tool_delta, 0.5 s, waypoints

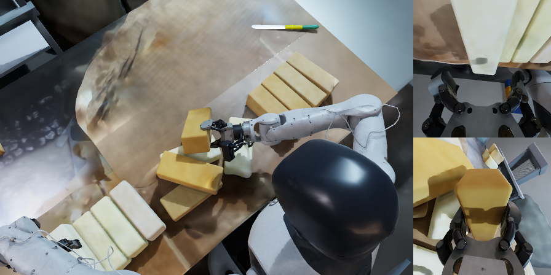R -12 1084 386, -98 17 -6, -17 -74 66, 81. L -444 1018 -39, 5 98 -20, 75 9 66, 120. Camera 1257, 0 94 33, 100 0 0

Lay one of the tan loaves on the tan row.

R524527497499502499459 L500499500500500500501
